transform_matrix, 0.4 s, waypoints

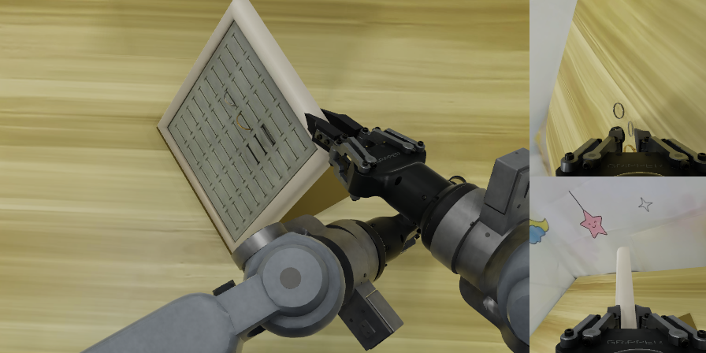R 415 12 202, 63 68 -37, 48 -72 -51, 16. L 378 -151 20, 46 -61 -64, -39 51 -77, 15. Camera 97 40 1000, 30 2 -95, 6 -100 0
right matrix: 0.609 0.476 0.634 0.415 -0.147 -0.718 0.680 0.012 0.779 -0.508 -0.367 0.202; gripper: 0.016
left matrix: -0.795 -0.390 0.464 0.378 -0.606 0.507 -0.613 -0.151 0.004 -0.769 -0.639 0.020; gripper: 0.015

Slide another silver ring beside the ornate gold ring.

right matrix: 0.610 0.476 0.633 0.415 -0.147 -0.717 0.681 0.012 0.779 -0.509 -0.367 0.202; gripper: 0.000
left matrix: -0.795 -0.389 0.465 0.375 -0.606 0.509 -0.611 -0.147 0.001 -0.768 -0.640 0.022; gripper: 0.016
